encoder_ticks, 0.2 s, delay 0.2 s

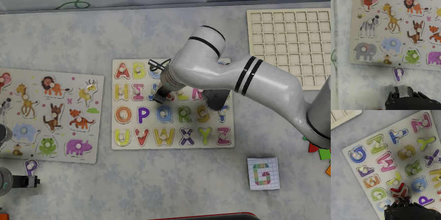R joints 72 109 -131 -53 -113 -68 353, 382 3 36, 10 19 -98, -87 49 1, 10. L joints -4 -77 110 116 126 91 -213, 188 327 44, 0 1 -100, -6 -100 -1, 28. Camera 158 11 867, 20 -2 -98, -8 -100 0
2863,3286,557,1442,757,1279,6061,10,2002,1170,3302,3369,3481,3079,-370,28

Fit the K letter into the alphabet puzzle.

2829,3303,593,1435,706,1267,6047,3,2002,1170,3302,3369,3481,3079,-370,29
